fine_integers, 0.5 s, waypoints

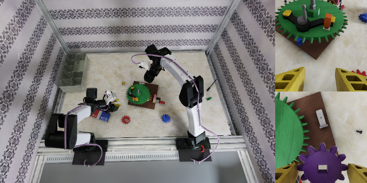R 398 -66 149, 13 19 -97, 86 -52 1, 60. L 244 144 84, 29 -84 -46, -93 -37 9, 36. Camera -177 22 957, 50 0 -87, -2 -100 -1
39777,-6639,14947,-26312,-14863,-3183,5952,24368,14383,8444,18924,-12138,10650,3569

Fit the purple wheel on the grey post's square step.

32768,537,16112,-23636,-17990,-3180,4850,24344,14384,8431,18923,-12132,10637,3540
